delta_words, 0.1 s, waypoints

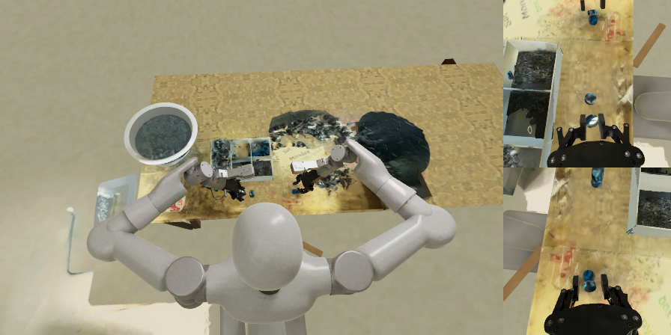R 184 1110 487, -55 83 -13, -23 0 97, 33. L -48 1090 460, 55 82 11, 19 0 -98, 19. Camera 1158, -1 89 46, 100 1 0

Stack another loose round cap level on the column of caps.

R right 5 down 1 away 1 tipaway 0 close 1 L right 4 away 2 tipaway 0 close 9
